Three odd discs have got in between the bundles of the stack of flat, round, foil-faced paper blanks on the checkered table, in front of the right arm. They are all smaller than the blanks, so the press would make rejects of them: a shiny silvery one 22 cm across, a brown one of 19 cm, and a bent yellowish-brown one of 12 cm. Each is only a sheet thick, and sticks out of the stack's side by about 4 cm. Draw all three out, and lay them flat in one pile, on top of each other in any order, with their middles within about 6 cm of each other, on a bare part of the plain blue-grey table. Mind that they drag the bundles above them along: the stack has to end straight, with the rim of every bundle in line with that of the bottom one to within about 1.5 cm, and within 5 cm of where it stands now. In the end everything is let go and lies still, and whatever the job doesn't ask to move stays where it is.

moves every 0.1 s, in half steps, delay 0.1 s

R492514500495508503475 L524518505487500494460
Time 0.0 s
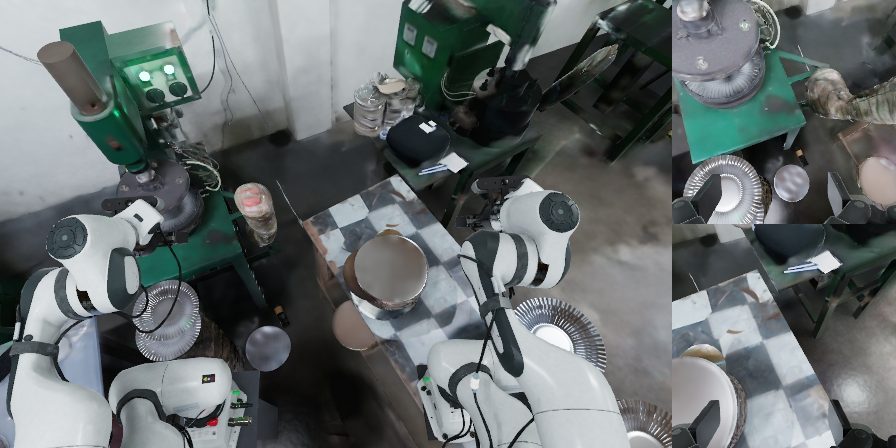C560 R593710373499587549600497507090e583669222 L389712359500588547600497506089e411668211

R485526502492516506475 L547536511474500488460
R483528501492518506476 L552538515471500485460
R478534504490520507491 L566544523466502480462
R476536505488524507500 L573548529461502476477
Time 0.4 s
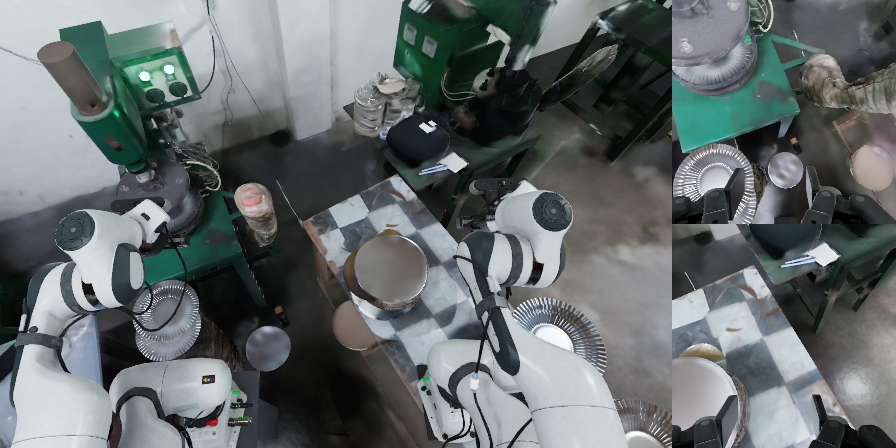C560 R591713373501589546600498502065e582668222 L393717359504592539600494506051e409665214

R480530505490522507500 L563538527467500478486
R479532507488524507500 L563544529465502475500
R479534507487526509500 L566548525467502472500
R484530506490524507500 L557540521470502473500
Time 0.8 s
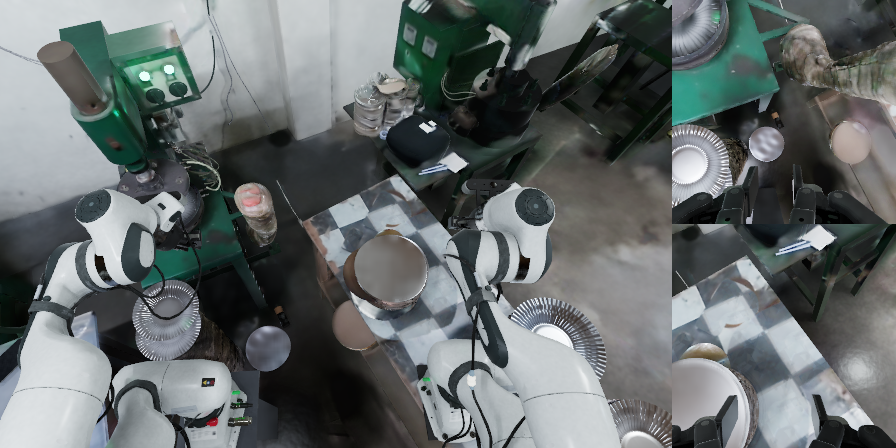C560 R588718373502591542600501493065e581666225 L401726361514596524599484506033e406655225

R482532505489524509500 L557546519472502469500
R482534505489526509500 L560552517471502464500
R484528506490522507500 L552544513476504468500
R482532505490524507500 L555550512476506466500
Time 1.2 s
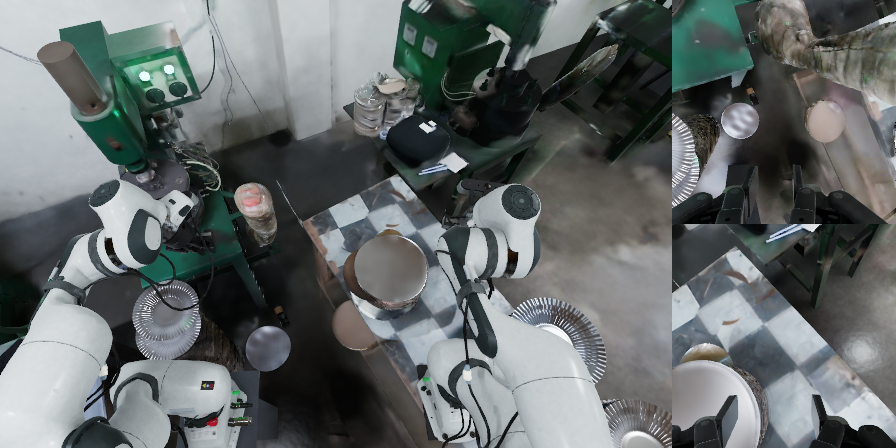C560 R585723373503593537598504482065e578663228 L409734362527596511595472509033e402649236

R479534507487526509500 L559554511478508462500
R481528507489524509500 L551546511483506466500
R479532508489524509500 L552552509483506464500
R479532508489526509500 L556556508484506460500
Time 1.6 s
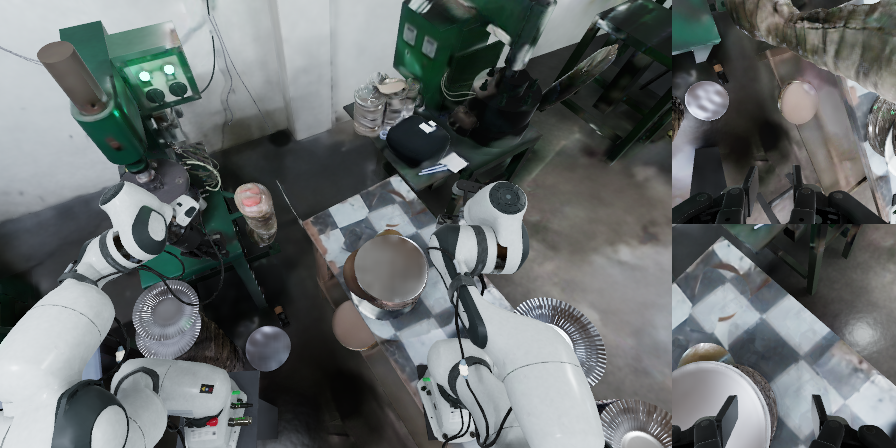C560 R582728373504595531596505472065e577660231 L417744361543590501590457512033e399644247

R481526509490524507500 L550546508489504466500
R480526511490524507500 L554554501490504462500
R478528512489526509500 L559558496491504458500
R479522515490524507500 L554550495494502463500
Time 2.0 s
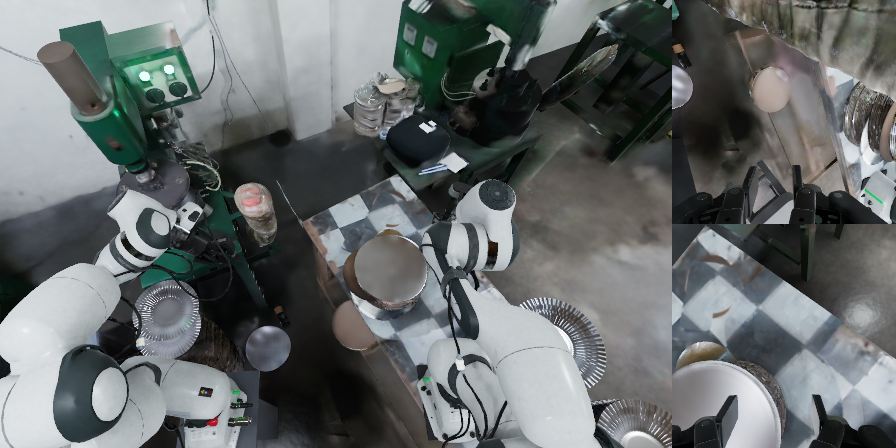C560 R580733373504597526592507462065e575657235 L424751361558581495581443514033e397642258

R477524516490524507500 L557556489494502463500
R475528516489526509500 L563556489497500460500
R477524516491524508500 L557548489498500464500
R477526516490524507500 L563550485500498463500
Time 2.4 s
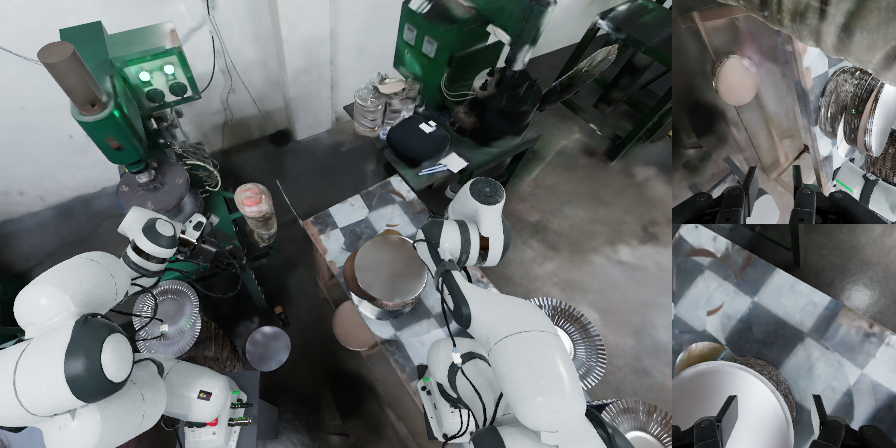C560 R577738373503598520587507452065e574654240 L432760359573568493568429516033e397641269

R477528516489526509500 L567550484503498459500
R477524516490524507500 L563544485504498464500
R477526516490524507500 L568544482506496464500
R474526517489524509500 L573544484506494464500
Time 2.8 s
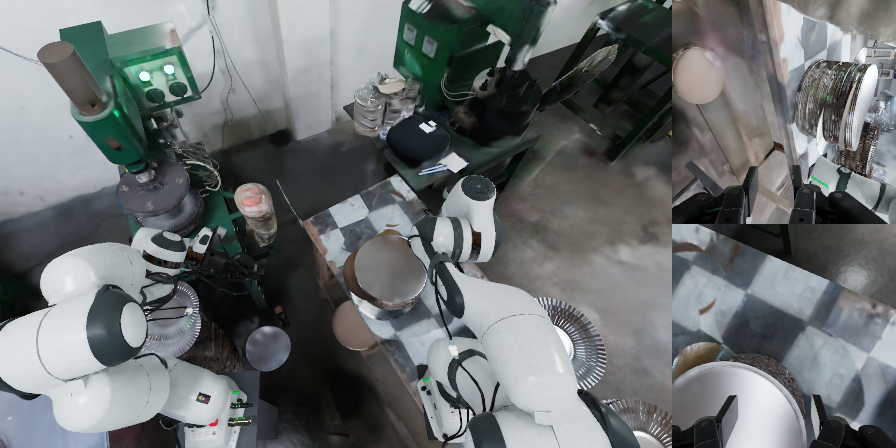C560 R574743373503599515582507443065e573651245 L442766356585553495553417516033e399641280

R476524518491522508500 L573538484508494465500
R476526518491524508500 L580536484509494467500
R475526516491524508500 L584534485509492467500
R475526516490524507500 L592532485511492468500
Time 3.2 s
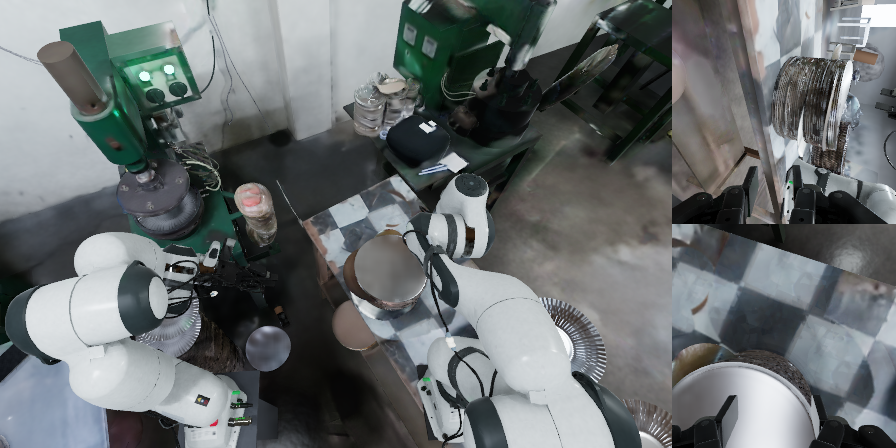C560 R572747373501599510576506435065e572649250 L453771354593537500537408515033e404643292

R479518515492518506500 L568526486509494478500
R479518517494518507500 L570522487510496480500
R479520517493520508500 L578514491511494478500
R477522516491522508500 L592506491514492475500
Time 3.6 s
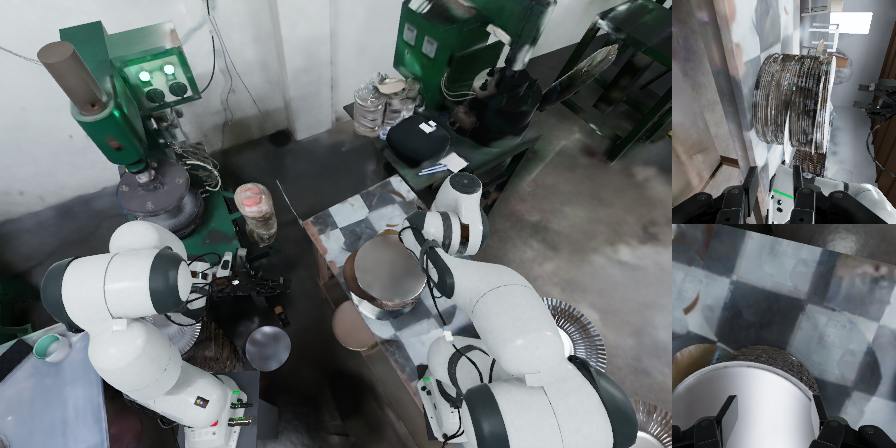C560 R569751373500600506570505429065e572647255 L464774352597525504524404512033e410646303

R479518515492518506500 L576510489510494480500
R479520517492518506500 L579508487509494482500
R477522516491520508500 L581504492511494482500
R475524516491522508500 L588498496511492482500
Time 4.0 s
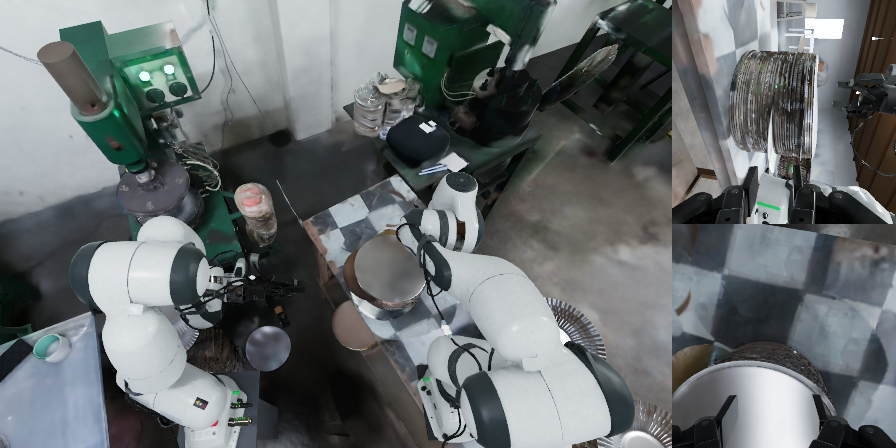C560 R567755373498600502564503424065e572645259 L476774351599514508514401508033e415649310

R477518514494520507500 L576498495510494486500
R479516515494518507500 L570498497510496488500
R481514515494516507500 L558494502509496490500
R481512515496514505500 L552492507509496490500
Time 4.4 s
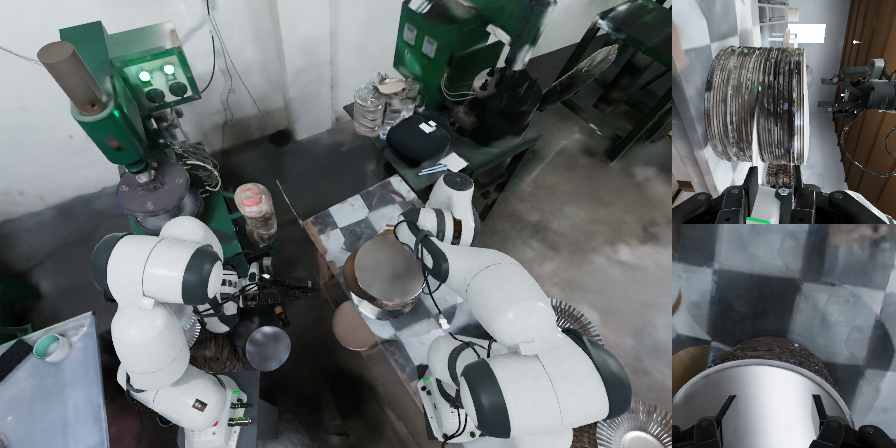C560 R565759373496600498558501418065e572644264 L488773350599507510506400504033e421652313

R483510516496514505500 L548494508507496492500
R483508514496512505500 L542496506506498493500
R486506513496510505500 L536500504506498495500
R488504513497510503500 L532500505506498495500
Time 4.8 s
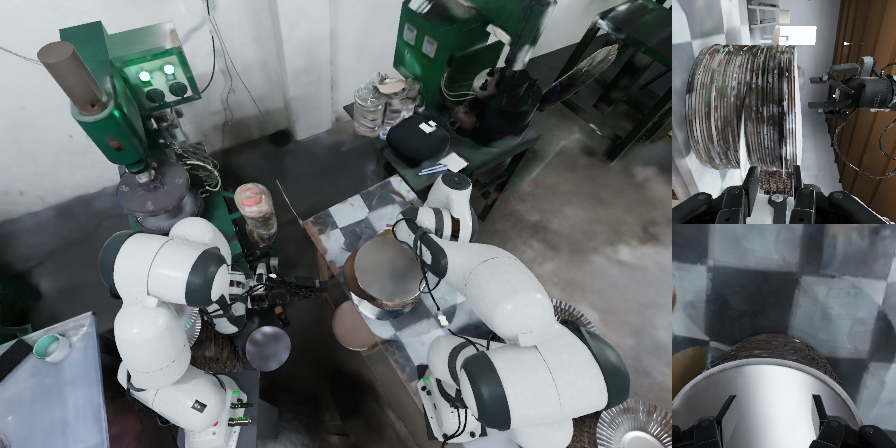C560 R564760373495600497555500416065e572643266 L493772350599504511504400503033e423652313

R488504513499510504500 L530500504506498495500
R488504513499510504500 L530500504506498495500
R488504513499510504500 L530500504506498495500
R488502513499508504500 L526502505506498495500
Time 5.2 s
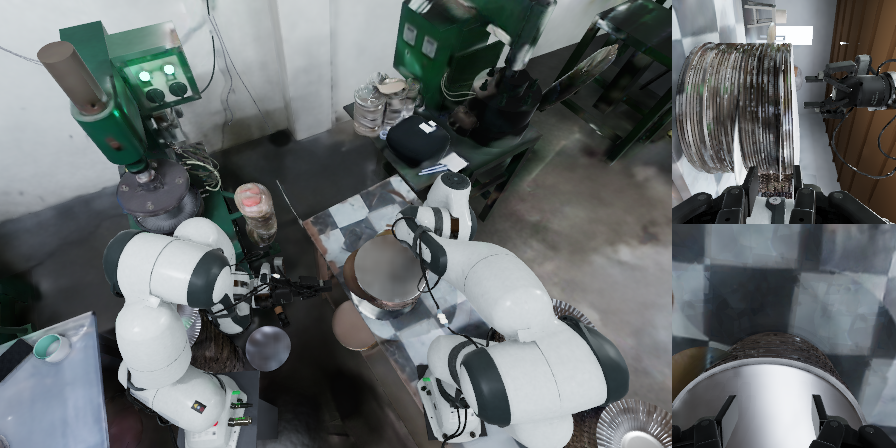C560 R563761373494600496553500415065e572643267 L496771350599502511502400502033e424653313

R490500514499506504500 L520502504505498497500
R490500514499506504500 L513504504
R490498514499506502500 L512504503
R490498512499506502500 L512504503
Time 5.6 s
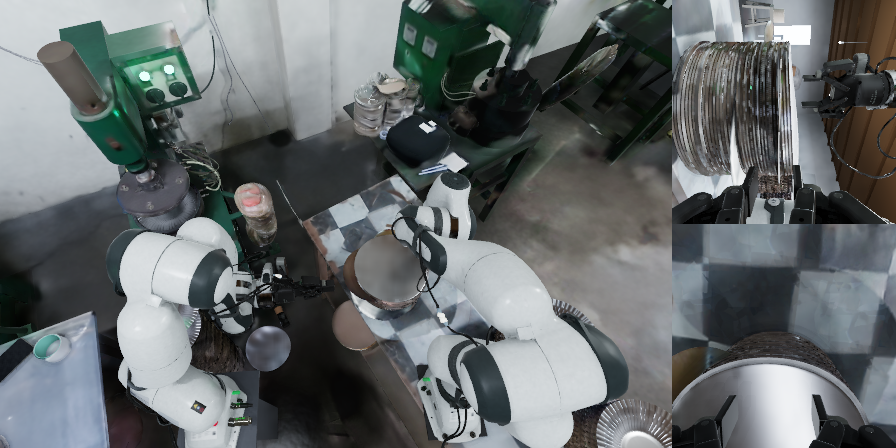C560 R563761374493600496552500415065e572643268 L497771350599502511502400501033e425653313

R493498510 L510504503
R496500507 L510504503
R499500504 L506504502
L504502501
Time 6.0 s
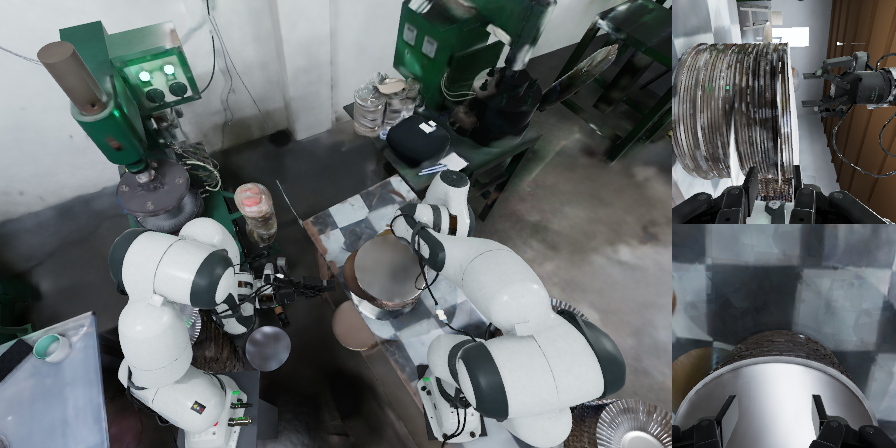C560 R562761375493600496550500414065e572643269 L498771351599501512501400500033e425654314

hold
hold
hold
hold
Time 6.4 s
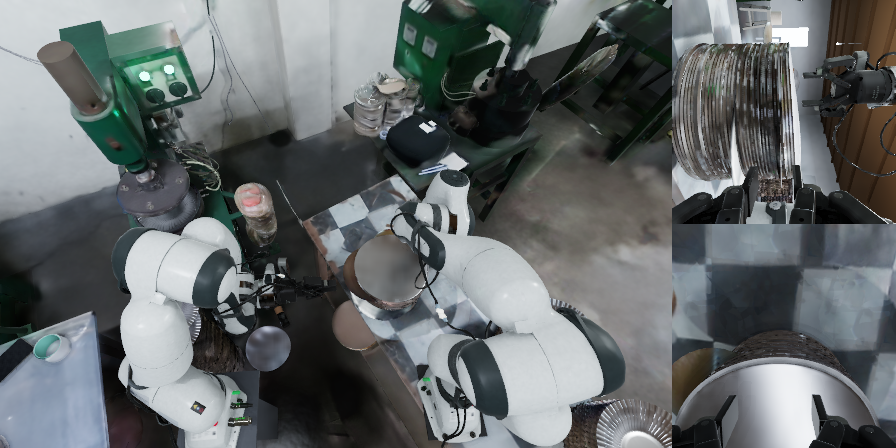C560 R562761375492600496550500413065e572643270 L499772351599501512501400499033e426654314

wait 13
R501518498 L523492507
R501534496 L545490511
R501540496 L551490513
R501546496 L554494509
R498546499 L547500511
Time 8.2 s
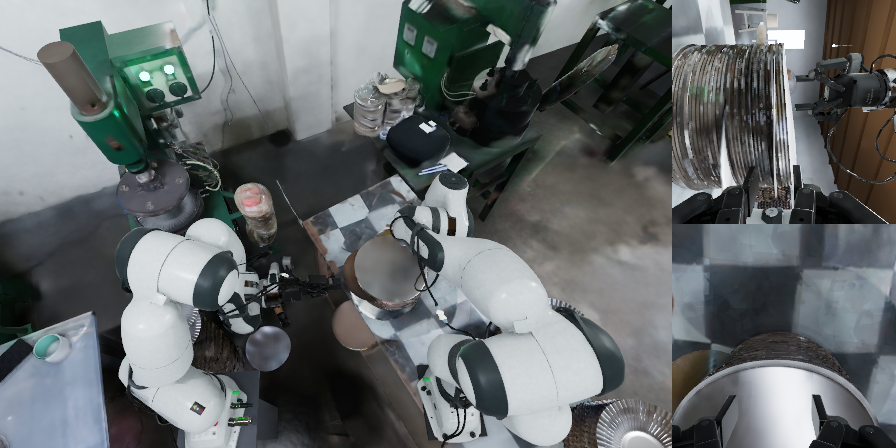C560 R562764375493600496550500414065e572643270 L504770352599499513499400498033e427654314

R498542501 L540502512
R495538503 L534504512
R498534499 L526506510495500503500
R499532496 L520508510495500503500
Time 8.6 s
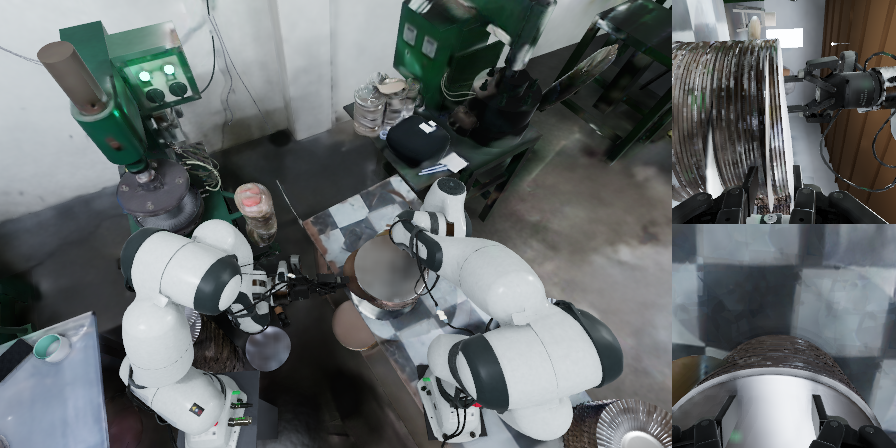C560 R562768374494600496550500414065e572642272 L509769353599499513499400497033e429654313

R502530492 L516510509495500503500
R503528490 L514512508493500504500
R503530488 L516512509493500504500
R504530487 L515514506494502505500
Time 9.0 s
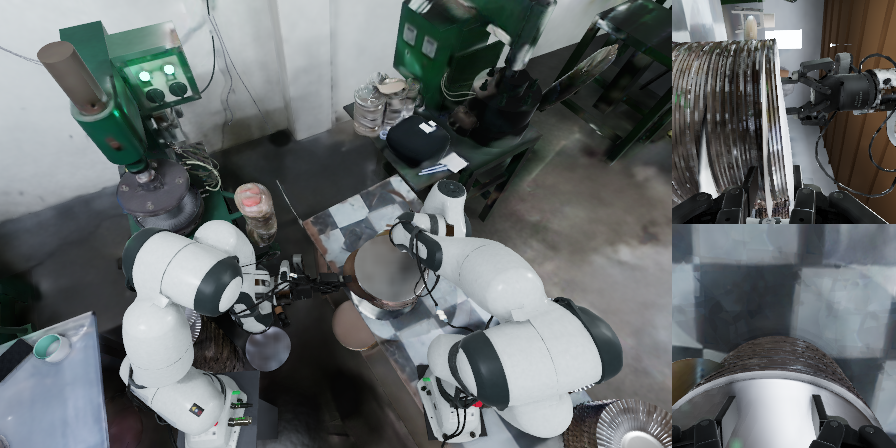C560 R562770374493600497549501413065e572642273 L511769353599498513499400497033e430654313

R502530486 L513512506494502505500
R503528484 L508512507495502503500
R503528484 L507512506495500503500
R503528484 L507514506493500502500
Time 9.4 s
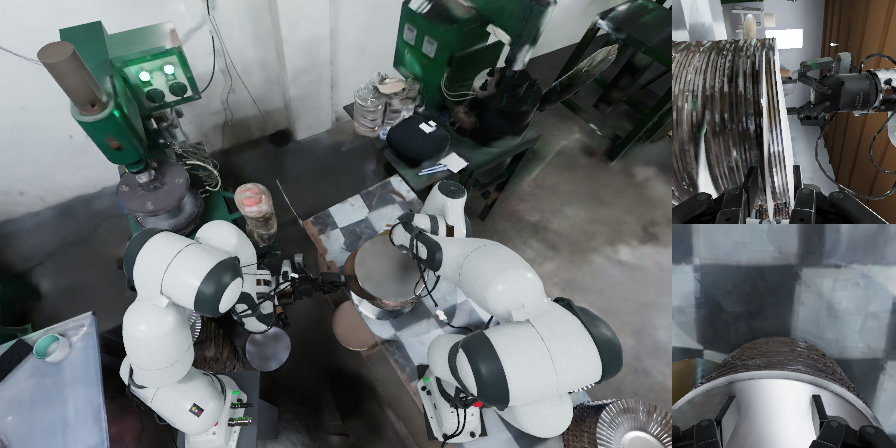C560 R563770374493600497549501413065e572642273 L512769354599499513499400497033e430654313

R503528484 L507514506493500502500
R503528484 L505512504495502503500
R503528484 L505512504
R503528484 L503510503
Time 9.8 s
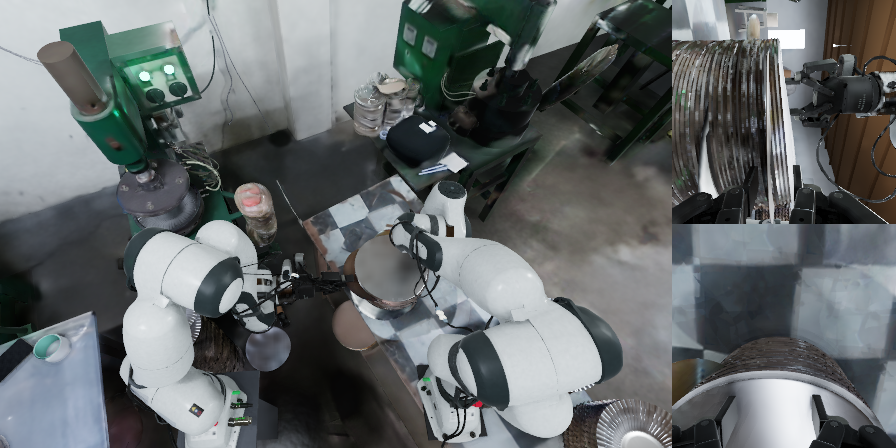C560 R563770374493600497549501413065e572642273 L513769354599500513500400499033e430654313

R503528484 L502508501
R503528484 L500506500
R503528484
R503528484
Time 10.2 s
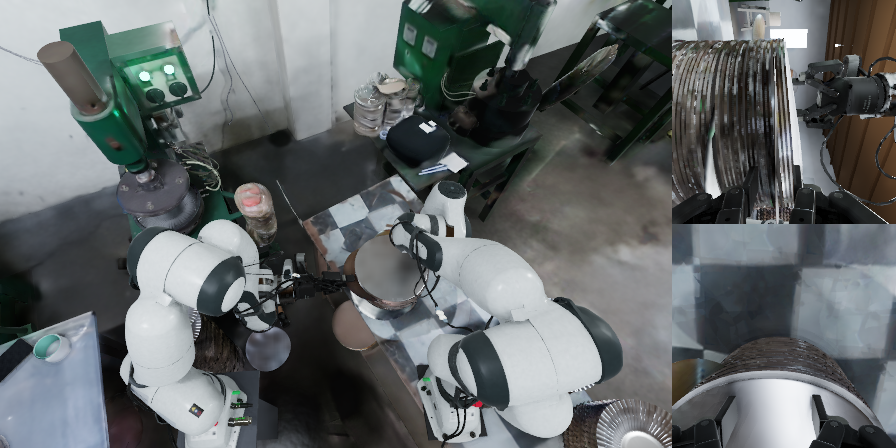C560 R563770374493600497549501413065e572642273 L513771354599500513500400500033e431655314

R503528484 L499496498
R503528484 L499496498
R503528484 L499496498
R503528484 L499496498
R503528484 L499496498
R503528484 L499496498
R503528484 L499496498
R503528484 L499496498
R503528484 L499496498
R503528484 L499496498
R503528484 L499496498
R503528484 L499496498
R503528484 L499496498
R503532482 L499496498500500500467
R504536480 L499496498500500500467
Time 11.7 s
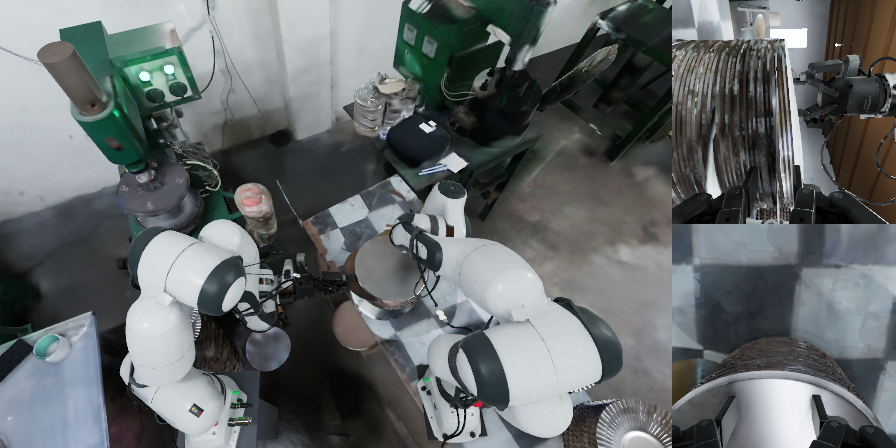C560 R563770374493600497549501413065e572642273 L513771354599500513500400500032e431655314

R504540478 L498490499499500504468
R505542476 L498482499498500506485
R505542476 L490478497497500510500
R505542476496496501500 L483472493497500512500
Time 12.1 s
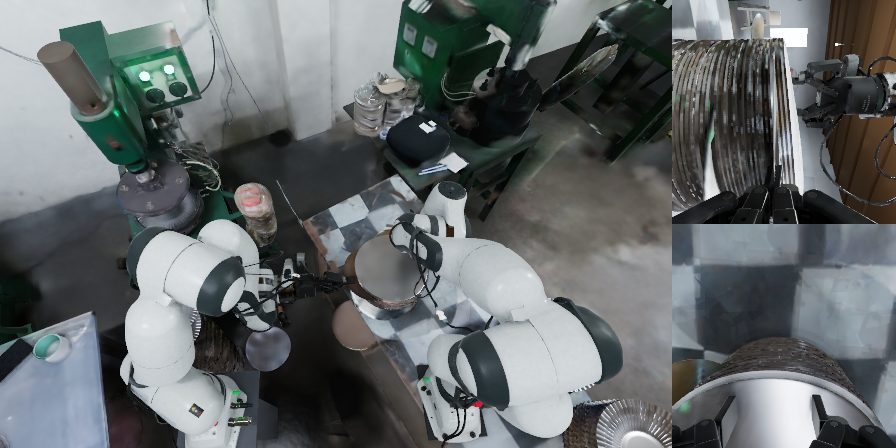C560 R563770375493600498549501413065e572642273 L513770355599501512501400500002e431655313

R505542476496496501500 L461476483497502510500
R505542474495496503500 L439480472498502508498
R503540474495496503500 L414486465497504503498
R503542474495496503500 L398490462496504501498
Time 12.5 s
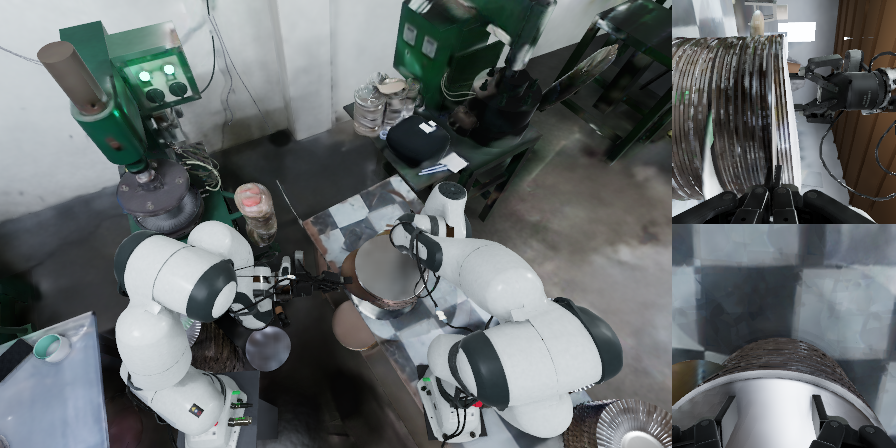C560 R563770375493600498548502413065e572642273 L510769353599505509505400500002e427652310

R505540474496496501500 L390488464496504499498
R505540474496494501500 L410488472
R505540474496494501500 L412490474498500499498
R505540474496494501500 L414490475501502498498
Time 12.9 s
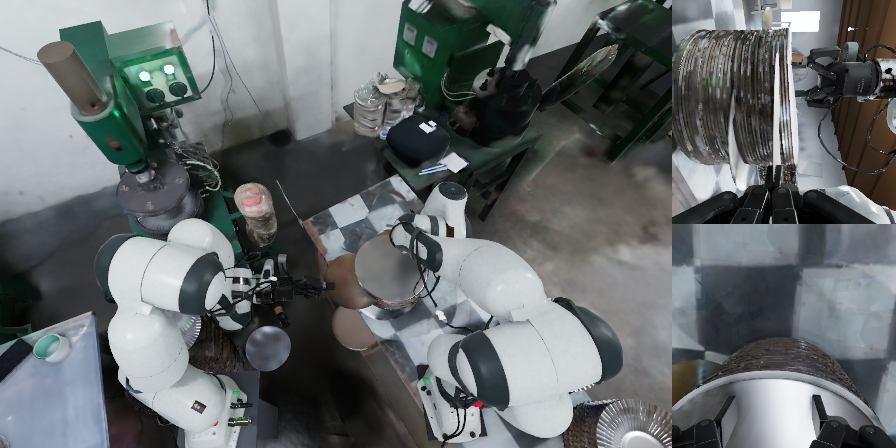C560 R563770375493600498548502412065e572642273 L496769348600506505506400502002e422650310

R505540474496494501500 L406490473502504499498
R505540474496494501500 L420490481
R505540474496494501500 L417492484502500499498
R505540474496494501500 L416492482
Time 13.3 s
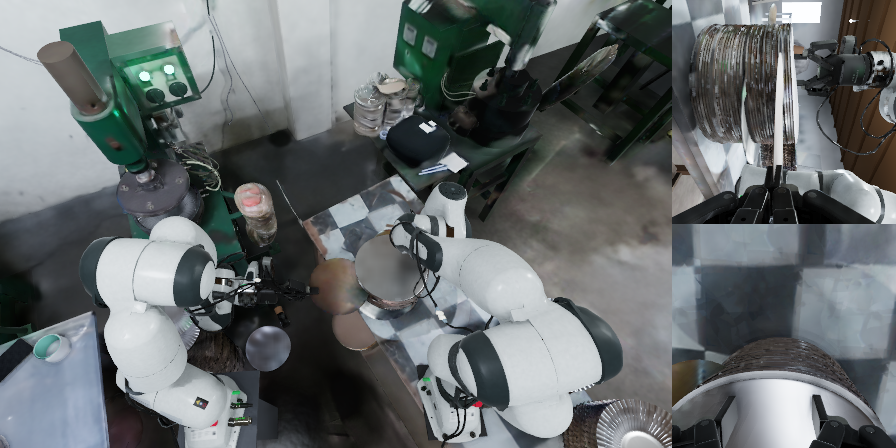C560 R563770375493600498548502412065e572642273 L484769345600506501506400503002e417650311

R505540474496494501500 L407492482502502499498
R505540474496494501500 L420494487
R505540474496494501500 L420498487501492496498
R505540474496494501500 L418504487502486494498
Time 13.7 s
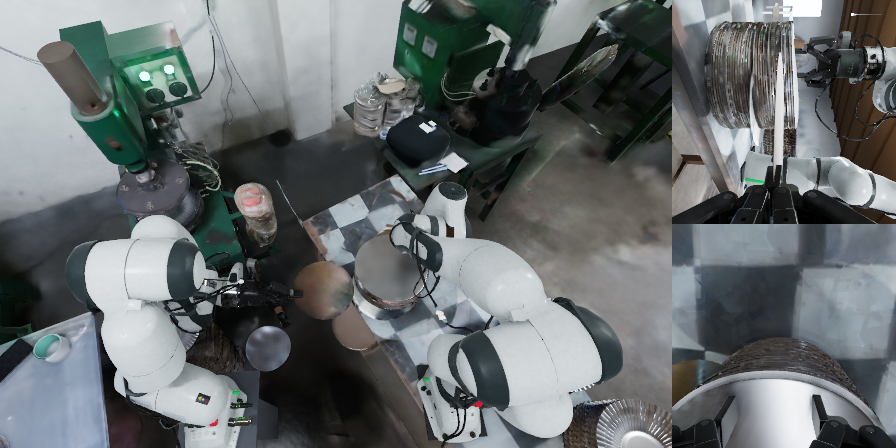C560 R563770375493600498548502412065e572642273 L472769342600506498506400503002e412650311

R505540474496494501500 L412512481500482494498
R505540474496494501500 L423514484500484494498
R505540474496494501500 L421520484498480493498
R505540474496494501500 L418522482497478495498
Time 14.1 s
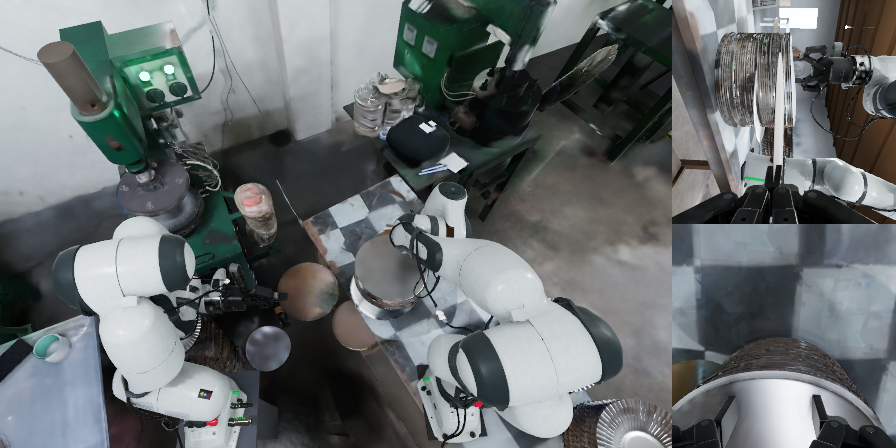C560 R563770375493600498548502412065e572642273 L460769340600504504504400504002e406650312

R505540474496494501500 L409526478495474494498
R505540474496494501500 L422522482497478495498
R505540474496494501500 L421520479497474497498
R505540474496494501500 L417520478497474497498
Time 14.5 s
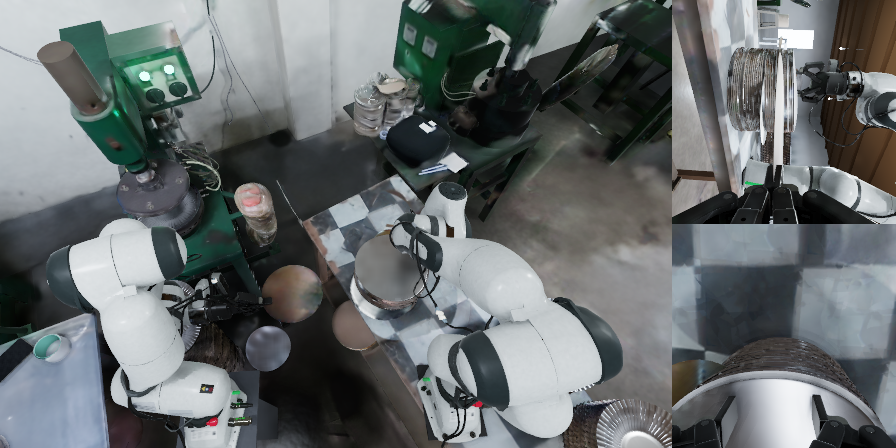C560 R563770375493600498548502412065e572642273 L448771338599502514501400506002e401653316

R505540474496494501500 L410518474494472498498
R505540474496494501500 L425516478496474499498
R505540474496494501500 L422514475496472499498
R505540474496494501500 L420514473496472499498
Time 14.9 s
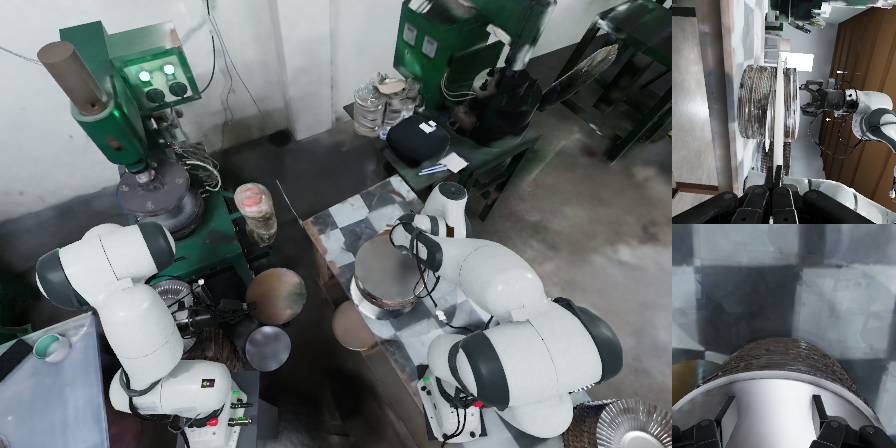C560 R563770375493600498548502412065e572642273 L437773335597503525500400509002e394655318

R505540474496494501500 L411514468496470501498
R505540474496494501500 L426514474498474501498
R505540474496494501500 L423512471498472501498
R505540474496494501500 L422512469496472501498
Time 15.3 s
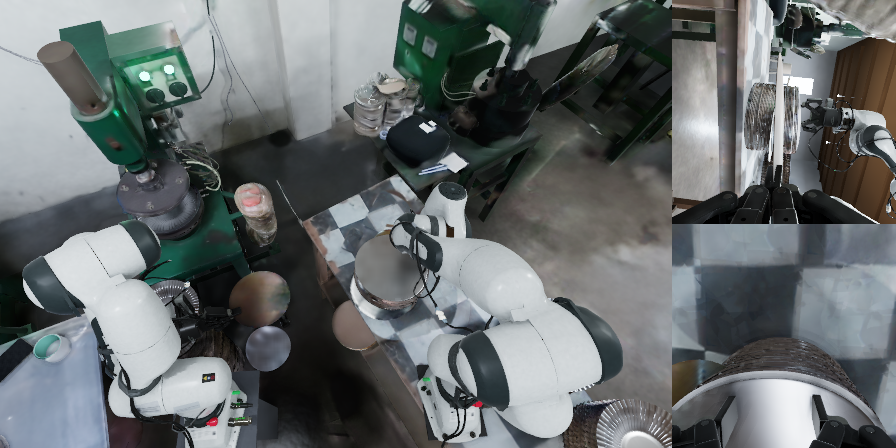C560 R563770375493600498548502412065e572642273 L425774331593504536500401512002e387656317

R505540474496494501500 L412512464495470503498
R505540474496494501500 L425512470497474503498
R505540474496494501500 L420512468497474503498
R505540474496494501500 L416512467496472505498
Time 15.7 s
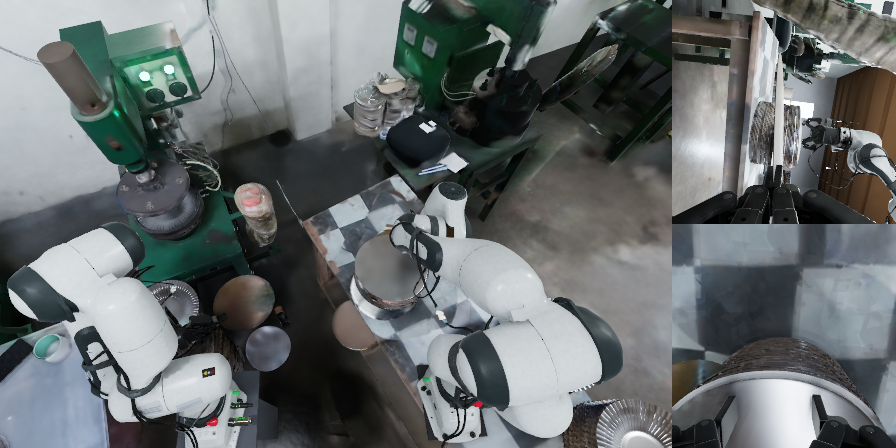C560 R563770375493600498548502412065e572642273 L414775327588506548499401515002e381657315

R505540474496494501500 L407512461494470505498
R505540474496494501500 L420512466496476505498e458526509
R505540474496494501500 L419510462494474505498e457528506
R505540474496494501500 L416512459494474505498
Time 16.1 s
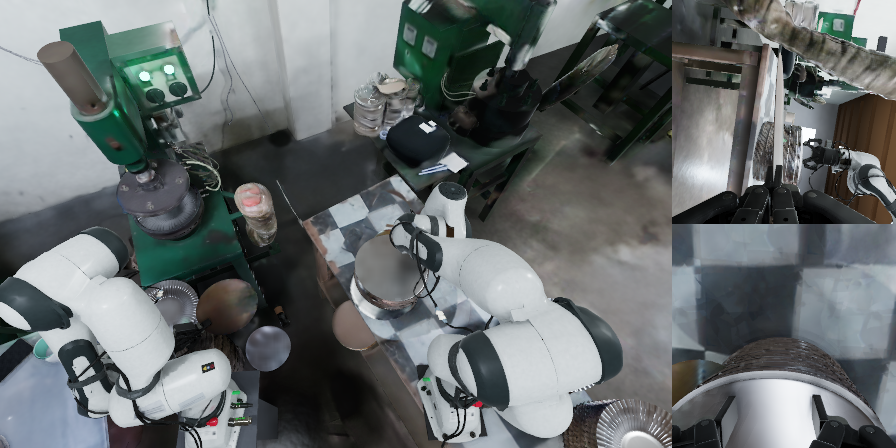C560 R563770375493600498548502412065e572642273 L401776323579510560499402518002e375658312

R505540474496494501500 L410514453494474507498
R505540474496494501500 L424514459494478505498
R505540474496494501500 L421512456494476505498
R505540474496494501500 L418512453494474505498
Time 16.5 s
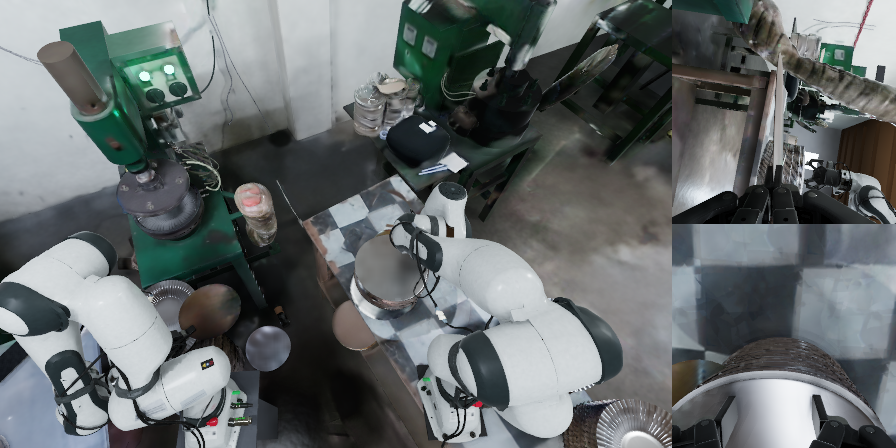C560 R563770375493600498548502412065e572642273 L391776318572513568499402520002e370659310

R505540474496494501500 L411512447494472507498
R505540474496494501500 L424510453494478505498e456520481
R505540474496494501500 L423510449494478505498e457516475
R505540474496494501500 L419508449494476505498
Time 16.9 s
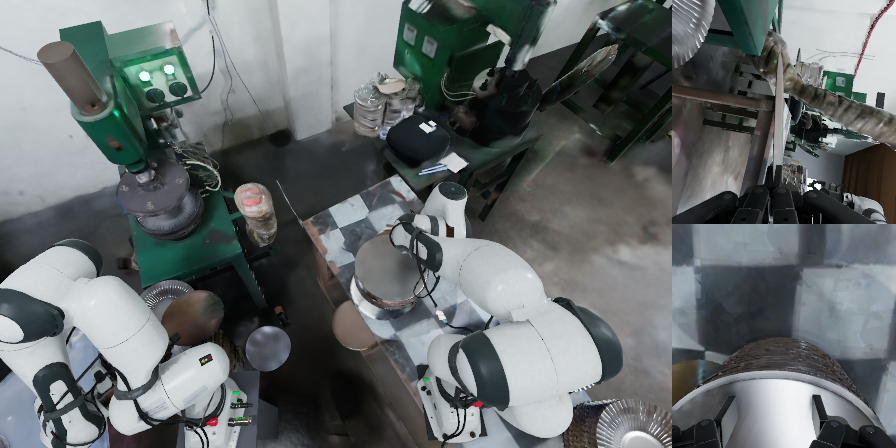C560 R563770375493600498548502412065e572642273 L380777313562517576499403523002e365661307

R505540474496494501500 L412508445493472504498
R505540474496494501500 L427506452493476502498
R505540474496494501500 L425508449491476502498
R505540474496494501500 L421510448491474502498
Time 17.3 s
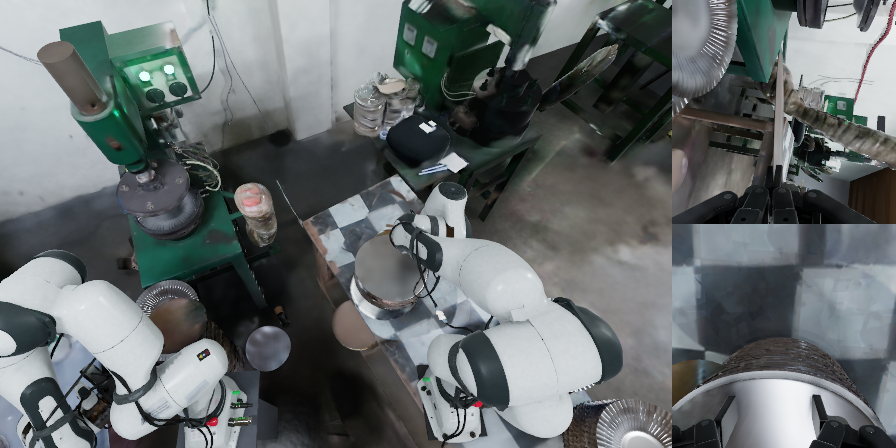C560 R563770375493600498548502412065e572642273 L370778307552520583499403524002e360661301

R505540474496494501500e495498517 L410510443489472501498
R505540474496494501500e495498517 L422510452491474502498e467516476
R505540474496494501500 L416512451491472502498e469516472
R505540474496494501500 L412514452491470502498
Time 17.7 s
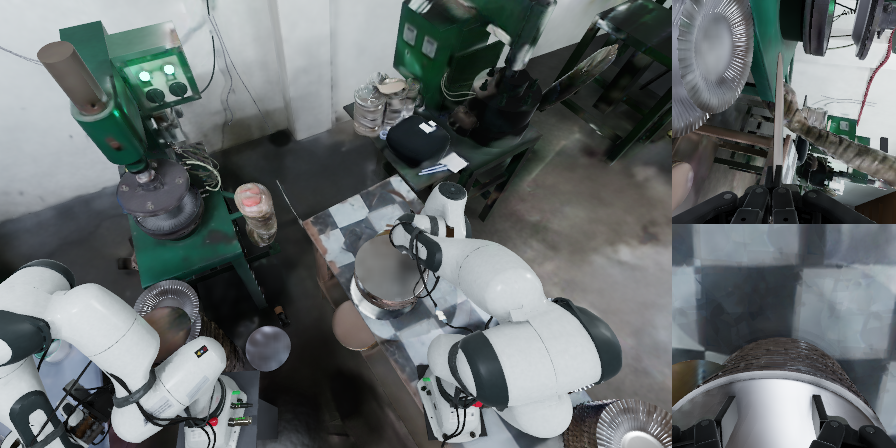C560 R563770375493600498548502412065e572642273 L360778300543524587498404527002e357662297

R505540474495494503500 L401514446491466504498
R505540474495494503500 L415514455491470502498
R505540474495494503500 L414514452491470502498
R505540474494494500500 L411514449491468502498
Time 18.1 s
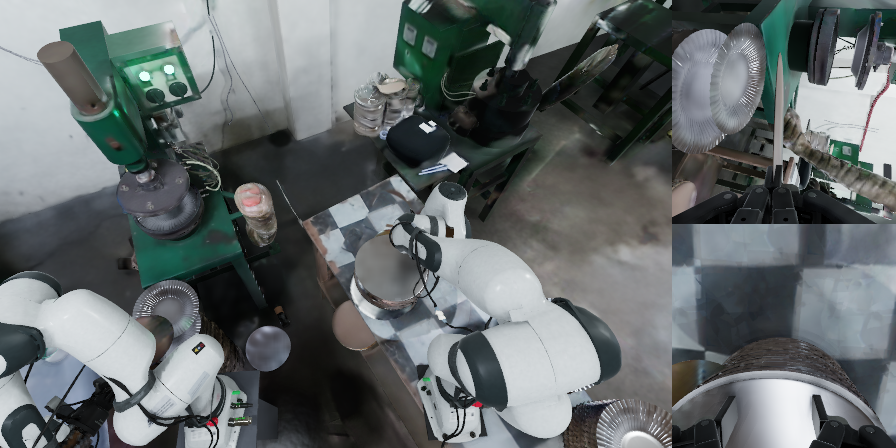C560 R563770375493600498548502412065e572642273 L350778293531527591496405530002e354663292

R505540474494494500500 L404516443491466504498e471520471
R505540474494494500500 L419514449493472502498e474518476
R505540474494494500500 L418514445493472502498
R505540474494494500500 L412516443493470502498
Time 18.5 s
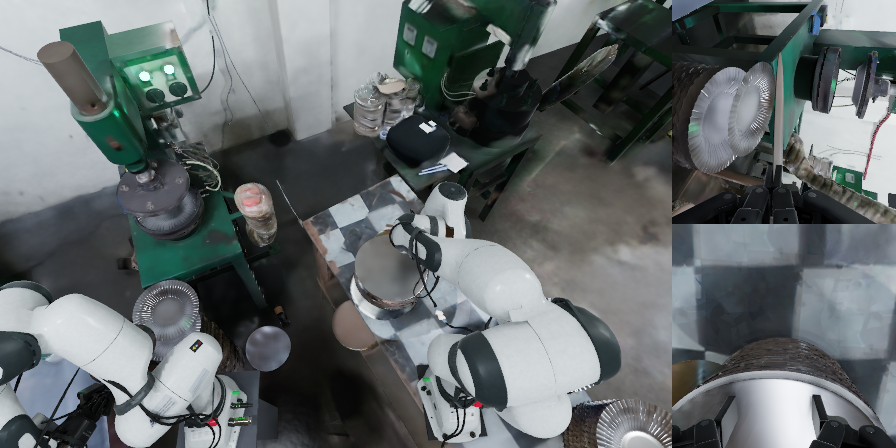C560 R563770375493600498548502412065e572642273 L340779286519531593494406532002e352663288

R505540474494494500500 L403518441491466502498
R505540474494494500500 L419520449493472502498
R505540474494494500500 L419520448493472502498e475520478
R505540474494494500500 L416522444493472502498e476520474
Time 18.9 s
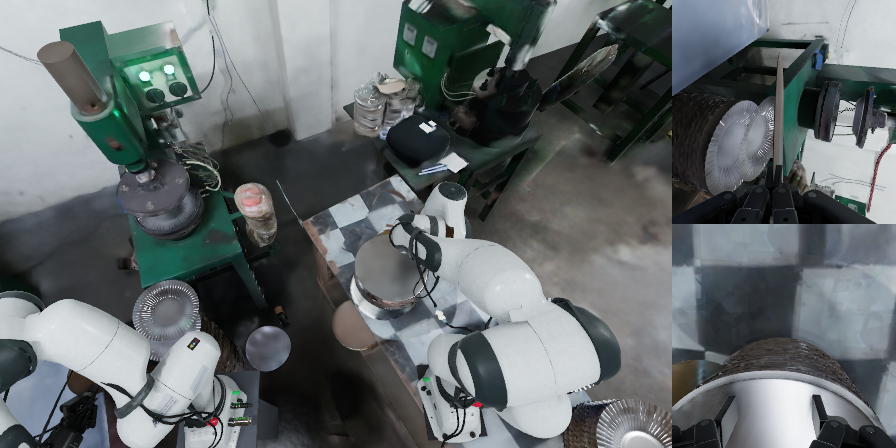C560 R563770375493600498548502412065e572642273 L329779279505534594491406534002e351664283

R505540474494494500500 L406522437491468502498
R505540474494494500500 L420522446492472500498
R505540474494494500500 L419522443492472500498
R505540474494494500500 L415524440491470502498
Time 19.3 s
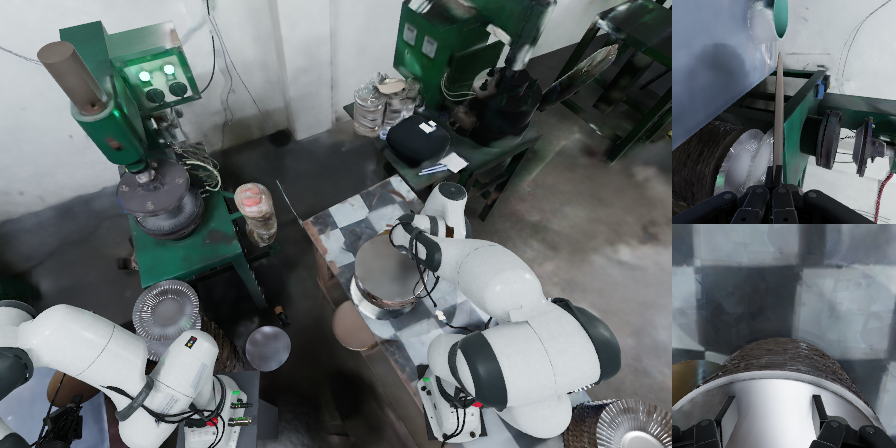C560 R563770375493600498548502412065e572642273 L319779272493536593488407535002e349665280

R505540474494494500500 L410526438491470502498
R505540474494494500500 L421526444493474502498
R505540474494494500500 L433536451494478500498e473528480
R505540474494494500500 L443544459494482500498e472530481
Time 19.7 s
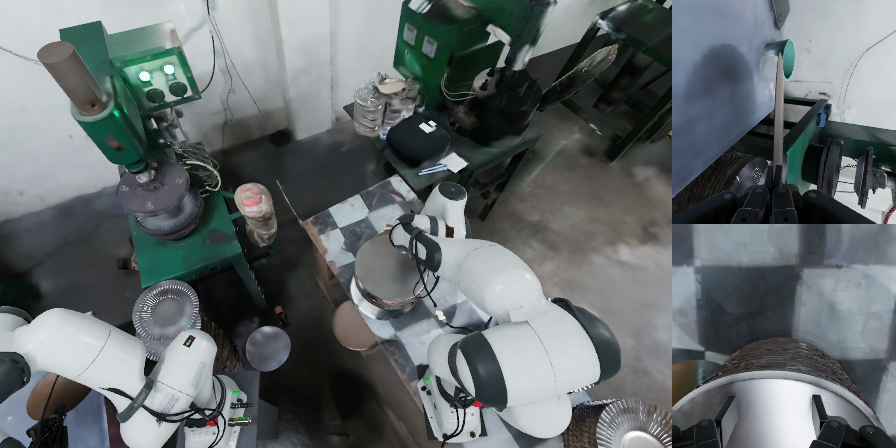C560 R563770375493600498548502412065e572642273 L310780266481538591486408535002e348666277

R505540474494494500500 L452546465496484499498
R505540474494494500500 L457542469496486499498
R505540474494494500500 L461538470496486499498
R505540474494494500500 L464536473496488499498
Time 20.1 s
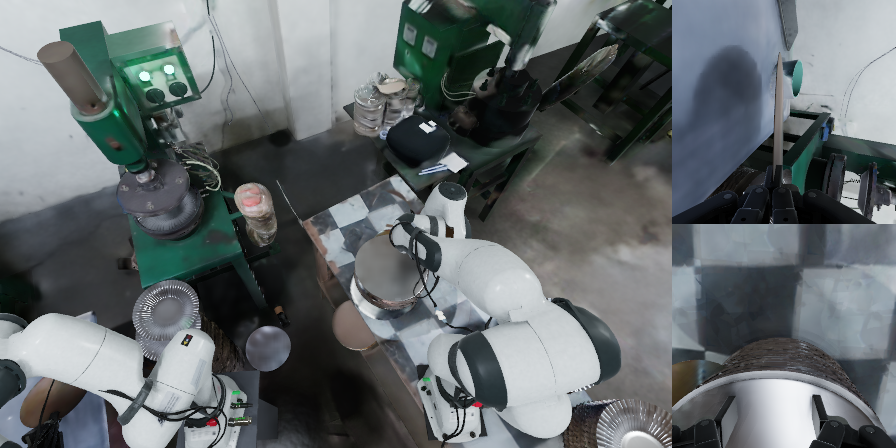C560 R563770375493600498548502412065e572642273 L305784262476538589484408535002e346668275

R505540474494494500500 L466534474496488499498
R505540474494494500500 L465534475496490499498
R505540474494494500500 L465532475496490499498
R505540474494494500500 L469530477496490499498
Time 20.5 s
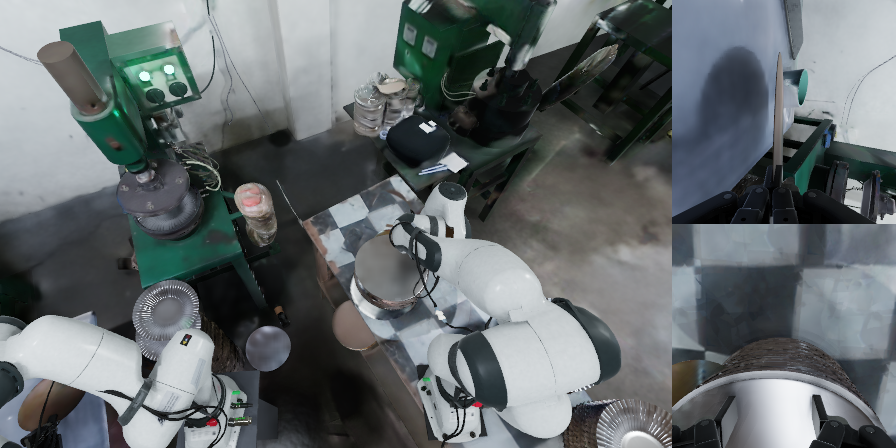C560 R563770375493600498548502412065e572642273 L303786261474539588483408535002e344670274

R505540474494494500500 L473526478496490499498
R505540474494494500500 L476524481496492499498
R505540474494494500500 L478520483498492499498
R505540474494494500500 L478520483498492499498
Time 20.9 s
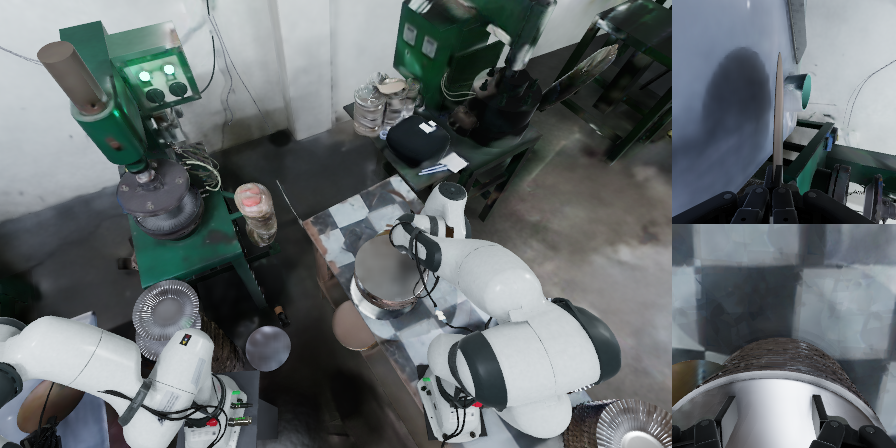C560 R563770375493600498548502413065e572642273 L302787260473539588483408536002e343671274

R505540474494494500500 L478518483498492499498
R505540474494494500500 L480518484498494499498
R505540474494494500500 L485518487
R505540474494494500500 L490514491
R505540474494494500500 L495508496
